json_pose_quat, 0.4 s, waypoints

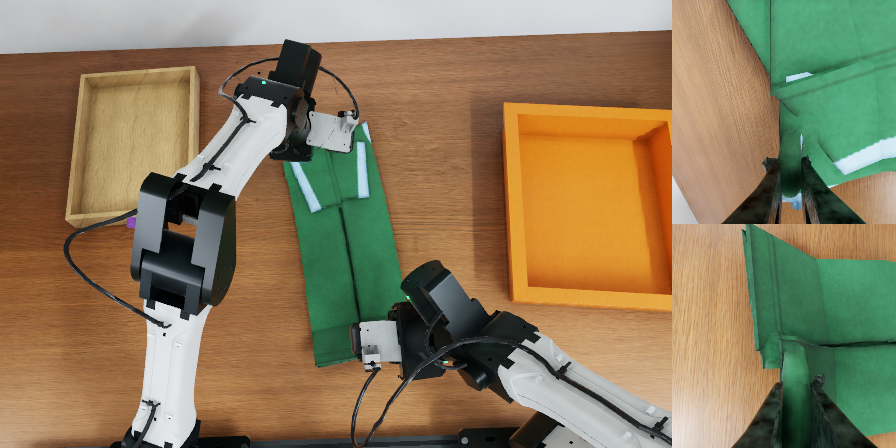R 158 -47 72, 14 54 -83, 98 4 19, 12. L 513 75 54, 34 -6 -94, -93 11 -34, 12. Camera 15 10 903, 37 1 -93, -3 -100 -2
{"right": {"position": [0.158, -0.047, 0.072], "rotation": [0.136, -0.642, -0.709, -0.257], "gripper": 0.012}, "left": {"position": [0.513, 0.075, 0.054], "rotation": [0.108, -0.651, 0.739, -0.136], "gripper": 0.012}}

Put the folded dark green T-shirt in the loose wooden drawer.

{"right": {"position": [0.185, -0.032, 0.108], "rotation": [0.107, -0.617, -0.714, -0.313], "gripper": 0.000}, "left": {"position": [0.525, 0.072, 0.124], "rotation": [0.164, -0.639, 0.726, -0.197], "gripper": 0.000}}
